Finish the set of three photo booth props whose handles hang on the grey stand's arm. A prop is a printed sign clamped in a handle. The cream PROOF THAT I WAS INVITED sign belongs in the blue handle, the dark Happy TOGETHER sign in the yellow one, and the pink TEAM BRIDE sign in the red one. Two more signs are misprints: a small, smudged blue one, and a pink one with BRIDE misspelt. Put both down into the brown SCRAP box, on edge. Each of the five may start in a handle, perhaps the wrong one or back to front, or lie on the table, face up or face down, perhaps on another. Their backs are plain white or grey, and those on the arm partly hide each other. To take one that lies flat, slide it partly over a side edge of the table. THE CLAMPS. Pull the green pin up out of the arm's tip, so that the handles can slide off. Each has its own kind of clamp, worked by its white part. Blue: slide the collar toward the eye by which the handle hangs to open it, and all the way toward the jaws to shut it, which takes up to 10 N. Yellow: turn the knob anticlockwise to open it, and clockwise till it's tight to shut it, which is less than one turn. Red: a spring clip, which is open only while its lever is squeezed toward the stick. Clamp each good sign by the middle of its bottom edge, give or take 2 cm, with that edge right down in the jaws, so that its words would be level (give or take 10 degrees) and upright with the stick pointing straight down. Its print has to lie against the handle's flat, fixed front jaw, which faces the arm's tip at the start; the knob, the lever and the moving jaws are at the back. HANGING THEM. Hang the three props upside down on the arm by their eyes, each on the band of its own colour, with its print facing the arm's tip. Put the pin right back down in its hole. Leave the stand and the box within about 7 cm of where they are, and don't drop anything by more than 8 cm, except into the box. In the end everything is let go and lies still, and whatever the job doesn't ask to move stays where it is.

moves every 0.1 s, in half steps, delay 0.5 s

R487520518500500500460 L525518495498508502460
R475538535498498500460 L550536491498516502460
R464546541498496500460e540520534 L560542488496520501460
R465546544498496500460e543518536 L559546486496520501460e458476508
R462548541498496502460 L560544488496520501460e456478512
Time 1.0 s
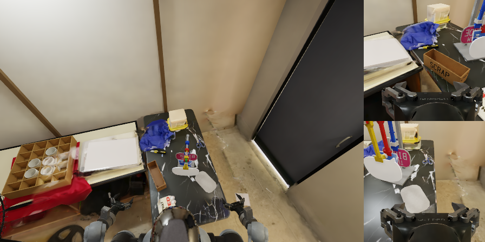C548 R582792339478557579596499528102e578754193 L412790337521557580597501474102e412744188

R466548542498496500460 L557548486493518503460
R466550542496496499474 L556544488495518503474
R468550542496498499488 L558542490496518501488
R467548544e524526546 L558542490496518501500
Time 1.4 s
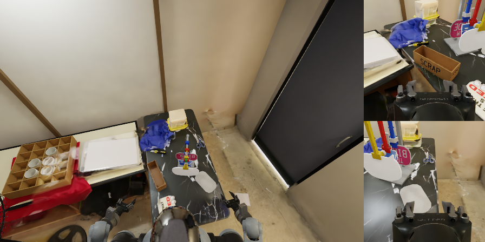C548 R578799346478558579596499528056e582758198 L421796335529558576593502463055e409742189

R466548542498496500500e527522548 L558542490498518502500
R466548542496494499500 L558544488496520501500e463506531
R467546544496496499500 L556544488496520501500e460510537
R468548542496496499500 L556544490497518504500
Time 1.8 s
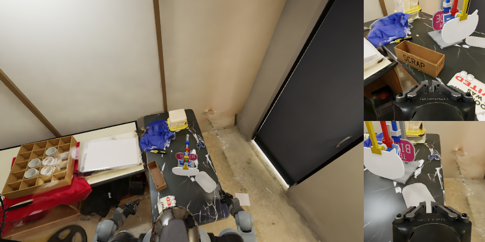C548 R571809354476559577595499530009e586764207 L433805333537561570587502451009e401740192

R468550542496494499500 L558546488495518503500
R470550542494494499500e518522559 L558544488496520501500
R470550542492492497500e523518566 L556544490496520501500
R470550542492490497500 L556546488495518503500
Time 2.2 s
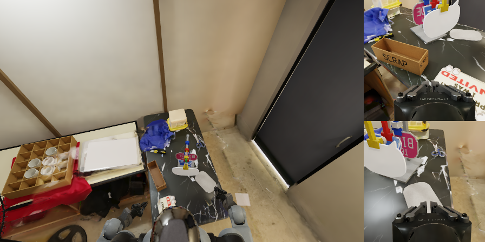C548 R565819363475561575595499532008e589770217 L445814331546563562579502439007e395742197

R470548542492490497500 L556544488495518503500
R472548538490490497500 L558544488496520501500
R475546537490488497500 L556544488496520501500
R477546535492490497500e517506567 L554544488495518503500
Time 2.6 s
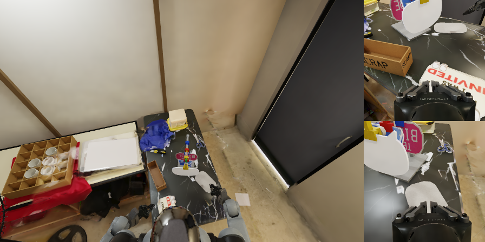C548 R558828372472563572593499536008e591775228 L457822329553566554570502429007e390747205

R489540521494494497500 L550542489495516503500
R497530508 L542536492496514501500
R500522502 L531530492498510502500
R500518500 L525526493498508502500
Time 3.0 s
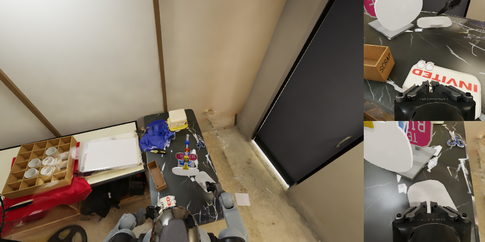C548 R552838379468568566590500543008e593779241 L469831326558568545560501420007e388753214

R498514500 L521520493498508500500
R500508502 L510512497
Re513494506 L502514498
Re515492506 L502514500
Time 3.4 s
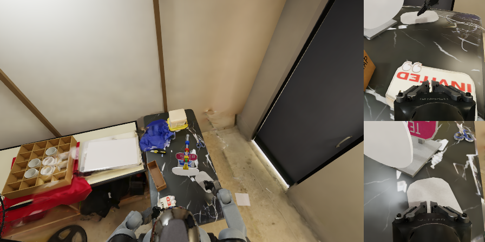C548 R549844383467571563588500547008e594780249 L479838324562570537551501414007e388759222

L502516500
L502514500
L502514498
L502514500
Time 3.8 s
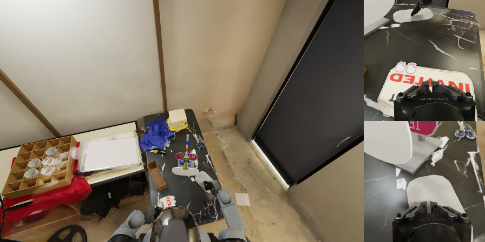C548 R549847383467571563589500547008e594780249 L482842324563570534547500412007e389762225

L502512500
Re517490507 L500508502
Re518490505 L500504502
hold
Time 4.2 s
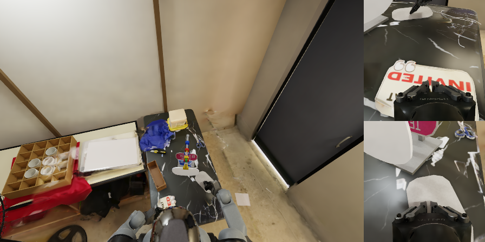C548 R549847383467571563588500547008e596779250 L482844323563570533547500412007e390763225

hold
hold
hold
hold
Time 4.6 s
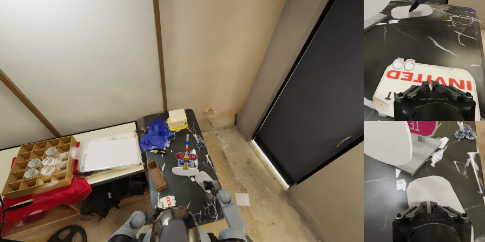C548 R549847383467570563589500546008e597778250 L483846323563570533547500412007e390763225

R500504498 L500504500
R500502500
hold
hold
